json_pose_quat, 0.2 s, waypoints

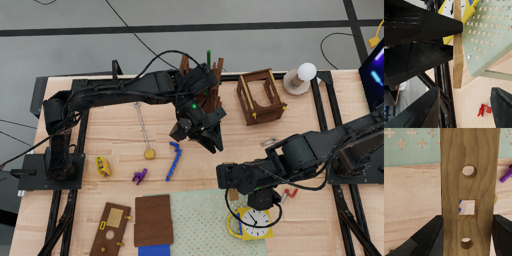R -80 -79 229, 13 50 -86, -17 86 47, 28. L -6 -38 250, -73 -54 -42, 11 51 -85, 30. Camera -287 1 1009, 41 3 -91, -1 -100 -4
{"right": {"position": [-0.080, -0.079, 0.229], "rotation": [0.084, -0.068, 0.962, 0.252], "gripper": 0.028}, "left": {"position": [-0.006, -0.038, 0.250], "rotation": [0.324, -0.244, -0.806, 0.431], "gripper": 0.030}}

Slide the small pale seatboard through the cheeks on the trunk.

{"right": {"position": [-0.081, -0.076, 0.229], "rotation": [0.083, -0.071, 0.961, 0.254], "gripper": 0.000}, "left": {"rotation": [0.324, -0.241, -0.806, 0.433]}}
